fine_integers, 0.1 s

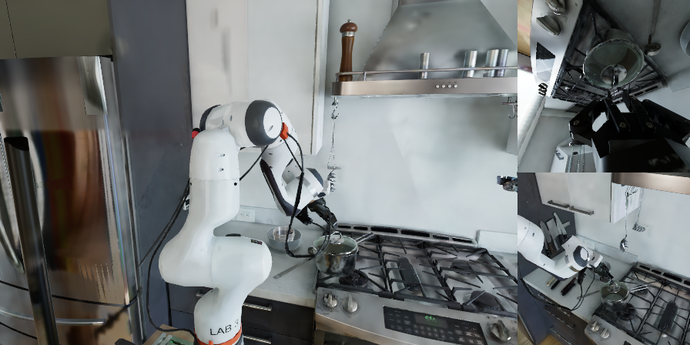R 601 -198 244, 41 -48 -78, 76 65 0, 33. Camera -510 -303 713, 91 35 -23, 36 -93 0
60145,-19787,24414,10483,22725,-3700,3286

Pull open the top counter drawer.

57884,-18807,25706,10429,22705,-3702,3268
